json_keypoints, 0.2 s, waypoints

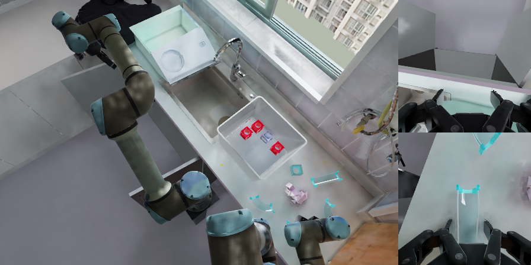R 269 -211 733, 0 0 -100, 93 37 0, 64. L 36 976 898, 33 -18 -93, -5 98 -20, 88. Camera -132 8 1928, 26 34 -91, 80 -60 0
{"right": {"points": [269.1, -211.1, 853.1, 229.8, -226.6, 733.1, 308.1, -195.5, 733.1]}, "left": {"points": [-3.2, 997.3, 1009.3, 33.6, 1028.7, 887.0, 39.0, 923.5, 909.0]}}

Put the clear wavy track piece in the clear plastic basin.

{"right": {"points": [269.1, -211.1, 851.7, 248.7, -219.2, 731.7, 289.3, -203.0, 731.7]}, "left": {"points": [-3.2, 997.2, 1009.5, 33.5, 1028.7, 887.2, 39.1, 923.5, 909.2]}}
